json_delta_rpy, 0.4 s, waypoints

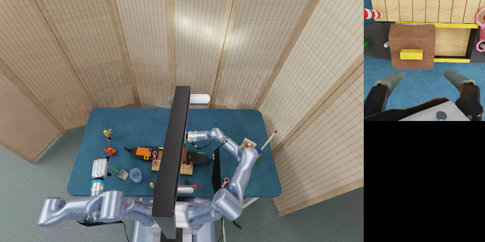R 412 -7 172, 2 0 -100, 7 100 0, 57, tips 4 61 133, 5 139 141, -7 87 84, -25 86 81, -44 91 80. L 274 377 172, 46 -27 -85, 89 20 42, 98, tips -2 38 136, -2 153 144, 11 83 87, 29 83 82, 48 89 80. Camera -164 -31 1333, 55 0 -83, 2 -100 2

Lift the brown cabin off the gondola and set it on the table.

{"right": {"position": {"x": 3.1, "y": -12.7, "z": 6.5}, "rotation": {"roll": 0.1, "pitch": 0.7, "yaw": -1.0}, "grip": 0.64, "thumb": {"thumb_x": 0.0, "thumb_y": 0.3, "thumb_z": 0.0}, "index": {"index_x": 0.0, "index_y": -0.3, "index_z": 0.0}}, "left": {"thumb": {"thumb_x": 0.1, "thumb_y": -0.2, "thumb_z": 0.0}, "index": {"index_x": 0.0, "index_y": -0.1, "index_z": 0.0}}}
